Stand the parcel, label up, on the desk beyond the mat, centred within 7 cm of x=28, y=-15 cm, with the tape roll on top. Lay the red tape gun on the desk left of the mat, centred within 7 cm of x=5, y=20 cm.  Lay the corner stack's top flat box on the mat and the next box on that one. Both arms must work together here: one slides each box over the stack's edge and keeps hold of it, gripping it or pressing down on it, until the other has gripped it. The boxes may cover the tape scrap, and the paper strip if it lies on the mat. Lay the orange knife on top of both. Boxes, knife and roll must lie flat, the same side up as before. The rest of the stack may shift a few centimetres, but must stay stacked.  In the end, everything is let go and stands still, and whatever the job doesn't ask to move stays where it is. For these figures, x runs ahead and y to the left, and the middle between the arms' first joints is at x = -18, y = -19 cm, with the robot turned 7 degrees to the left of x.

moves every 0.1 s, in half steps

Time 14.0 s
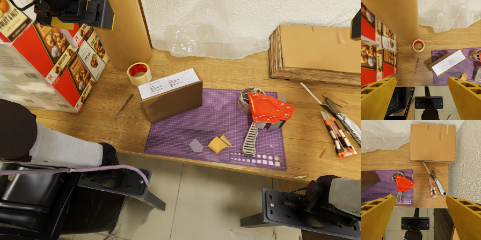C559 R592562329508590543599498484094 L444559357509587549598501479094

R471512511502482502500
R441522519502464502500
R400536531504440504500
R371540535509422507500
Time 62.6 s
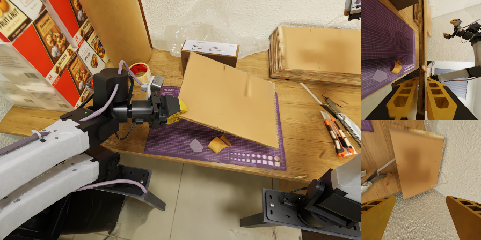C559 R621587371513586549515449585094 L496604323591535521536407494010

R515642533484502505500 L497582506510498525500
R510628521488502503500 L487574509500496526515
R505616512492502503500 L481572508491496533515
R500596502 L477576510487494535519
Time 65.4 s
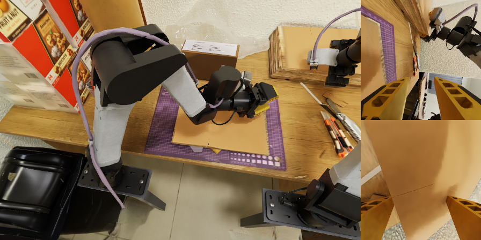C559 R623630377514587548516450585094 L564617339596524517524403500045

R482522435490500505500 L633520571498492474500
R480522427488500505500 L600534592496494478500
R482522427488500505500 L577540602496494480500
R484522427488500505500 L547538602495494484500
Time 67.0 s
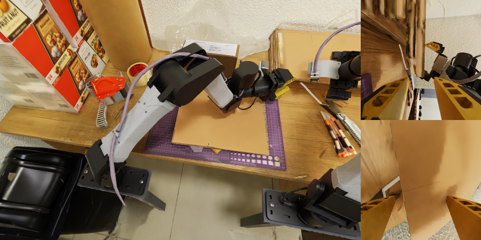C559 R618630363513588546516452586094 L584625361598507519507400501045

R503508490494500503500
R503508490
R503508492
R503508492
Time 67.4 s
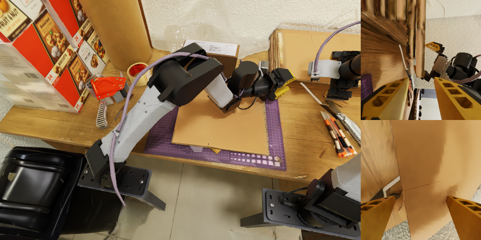C559 R618630363512588546516453587094 L584625361598507519507400501045

R503508492
R503508492
R501508492
R501508492
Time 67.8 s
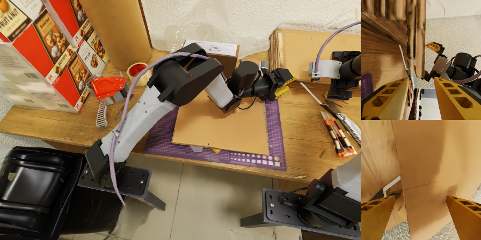C559 R618630363511588546516453587094 L584625361598507519507400501045

R501508494
R501508494
R501508494
R501506494
R499506494
R501506494
R501506494
R499506494
R499506494
R499506494
R501506494 L503500508500496502487
R499506494 L506500518500492500487
R500506496 L506496524502492500485
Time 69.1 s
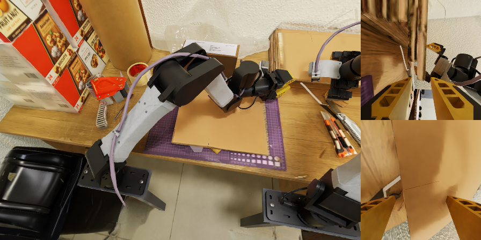C559 R618630363511588546516453587094 L584626362598508520508400501031

R500506496 L506496528502490500490
R499506494 L504496526500492500493
R501506494 L504496526502494500500
R500506496 L504496524
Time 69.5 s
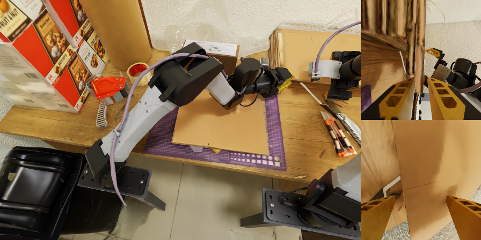C559 R618630363511588546516453587094 L585625366597508523508400502022

R500506496 L504496524
R500506496 L503498516
R500506496 L501498508
R500506496
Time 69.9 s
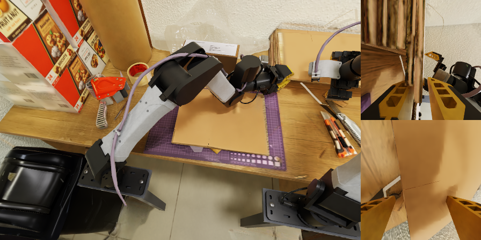C559 R618630363511588546516453587094 L586625369597508525508400502022

R500506496
R500506496
R500506496
R500506496
R500506496
R500506496
R500506496
R500506496
R500506496
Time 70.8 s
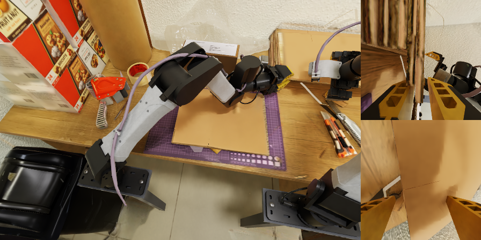C559 R618630363511588546516453587094 L586626368597508524508400501022

R500506496
R500506496
R500506496 L500498500500500498491
R500506496 L500500500500500498491
R499506494 L500500500500500498483
R500506496 L502494500500500498487
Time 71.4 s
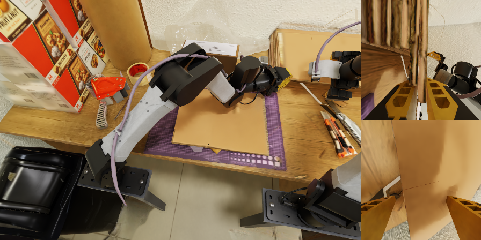C559 R618630363511588546516453587094 L585626368597508524508400501011

R500506496 L502494500500500498490
R500506496 L502494500500500498490
R500480496 L502494500500500498490
R500454496 L502496500
R500408500 L502496500
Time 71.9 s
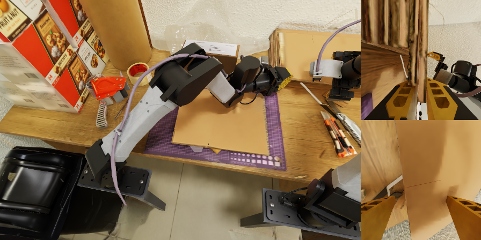C559 R618629360510591541518458589094 L586626368597507523507400501011

R501362512508498497500
R505320534517498492500 L498488496500498498491
R512282565531496487500 L495482488500496496491
R518252589543494484500 L492474477499498494491
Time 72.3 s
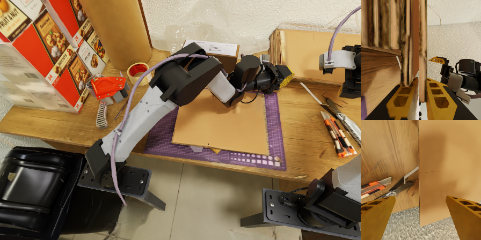C559 R619617356507596528521472593094 L586624368597504524505400499010

R512246591545492484500 L489466467497498494491
R503282580541492486500 L488458457
R498324570537492489500 L494448448
R491384555531492491500 L498452456
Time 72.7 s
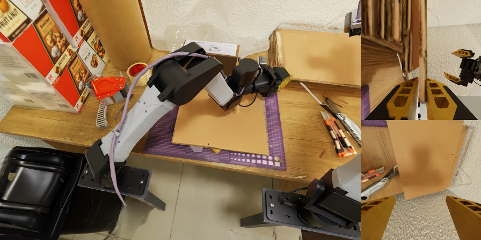C559 R623592362511593535520464591094 L583623366596504527505400500010

R486420547528492494500 L501456466500504496491
R482430542526492496500 L502460474502504496492
R482428542526492496500 L502460476502506496492
R482424542528492494500 L502460476502506496491
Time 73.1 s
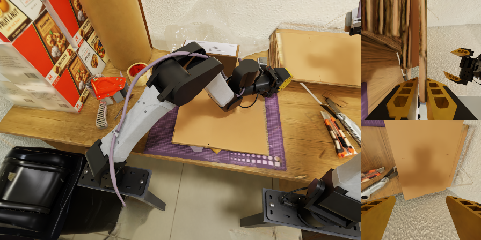C559 R623592362511594534520465591094 L583623365596505528505400501010

R482422542530492493500 L502460474502506496492
R481432536526492496500 L504464478502506496492
R482444524520494498500 L505468486502504496492
R487454513516496499500 L503476494
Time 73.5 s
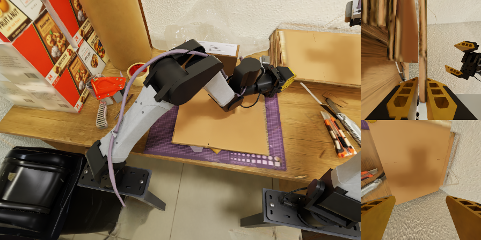C559 R621587367512590541517457589094 L584618362596503526503400500010

R492466505512498499500 L500490498
R496480500506498499500
R498496500 L498506498
R500504500
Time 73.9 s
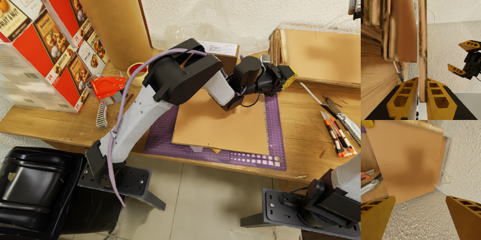C559 R620583367512588546516453587094 L584618362597503526503400500010

R500508498
R502506498
R502506498
R500506500
R500506500
R502506500
R502506500
R500506500
R498502496499514506500 L494492474
R495498494499526512500 L487484447
R491492489500548522500 L466462413
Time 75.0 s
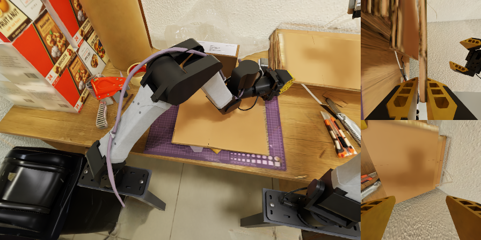C559 R620583367511589544524454586094 L581619357597505525505400501010

R489482489502564528500 L452436390
R491476487503578532500 L425416400
R491472487505586534500 L403412422502494498491
R493474485505590536500 L385418444500492500491
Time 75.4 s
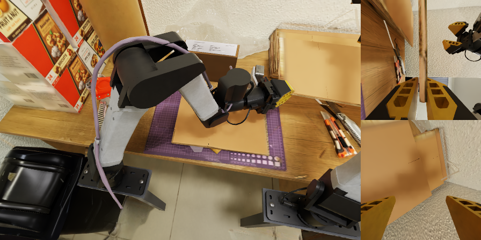C559 R617580365511591540558461572094 L567606337598505522505400501010

R490476483505592536500 L376424457500490502491
R492478481505592536500 L372434461502492504491
R490478481505594534500 L369444465501494506491
R490482477505594534500 L361462474503496512491
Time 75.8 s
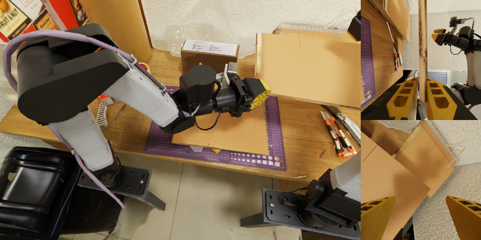C559 R615579362510593535589476539094 L545593328597507524507400502010

R490484477505594532500 L354472481503496514491
R492486473503592532500 L352482483507498515491
R491490469503592530500 L354484481509502515491
R494492472502578524500 L356490480510504517491
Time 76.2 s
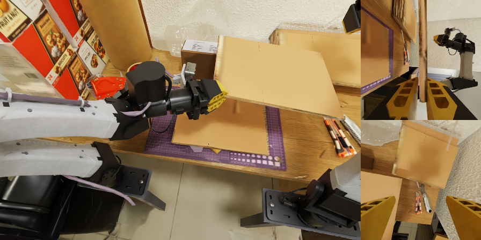C559 R613579359509595531600491498094 L517590326594517528517402504010

R494494474502564520500 L360488478511508515491
R494500478499542512500 L392486477513512511491
R496504482497526506500 L422488477515516509491
R499506486496514502500 L464496477511518507491
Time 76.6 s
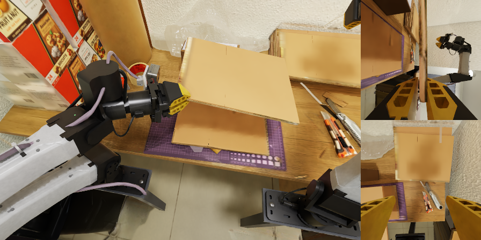C559 R612578358509595531597498478094 L498588324593523530523403503010

R499504486496508500500 L489492485508516503491
R499504486496506498500 L503486492508512499491
R499504486 L502490498504506502491
R499502490 L502492504
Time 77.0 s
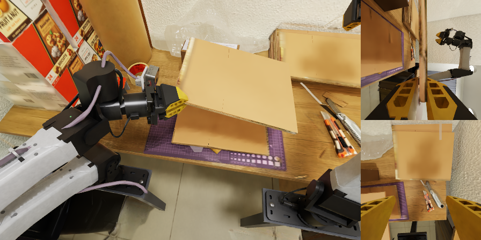C559 R612579357509595529597499475094 L497588321594522525523403499010

R501498494 L503494506
R502498496 L503490506
L501492506
L500494504
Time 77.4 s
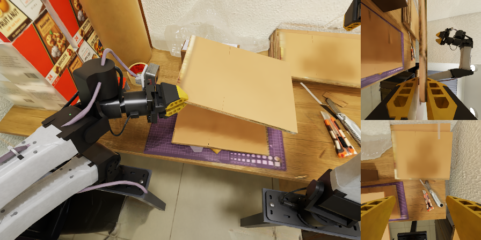C559 R612578356510595529597498475094 L497587322594522525524403498010

hold
hold
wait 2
R498528498 L500526498501500510491
R495558494 L498554496502500522491
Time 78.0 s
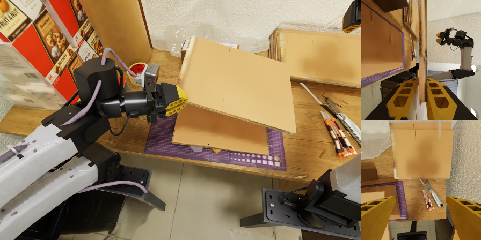C559 R612579356510595529597498475094 L497588322594523525525403498010

R493600491500498500500 L496580496503498532491
R489628487500496502500 L496594496507498538491
R486646483 L494594499507496532505
R484652481496494502500 L490598501504496526500
